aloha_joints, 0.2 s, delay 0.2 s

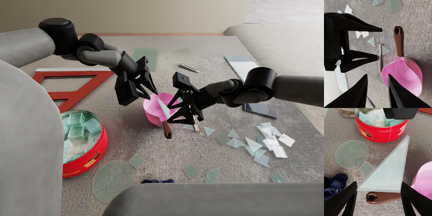R joints -53 59 -68 -124 40 15 -34, 401 29 230, 1 81 -58, 100 -1 0, 56. L joints -52 69 -45 -117 -16 -53 -50, 416 87 298, 1 -59 -81, -8 81 -58, 26. Torso joints 667. Base. Camera 62 59 603, 70 -1 -72, -1 -100 0
[-0.900, 1.208, -0.788, -2.035, -0.275, -0.918, -0.869, 0.29, -0.929, 1.025, -1.187, -2.157, 0.705, 0.270, -0.585, 0.63, 0.667, 0.000, 0.000, 0.000]

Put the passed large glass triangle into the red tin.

[-0.896, 1.202, -0.790, -2.035, -0.286, -0.915, -0.871, 0.30, -0.929, 1.025, -1.187, -2.157, 0.705, 0.272, -0.585, 0.57, 0.667, 0.000, 0.000, 0.000]
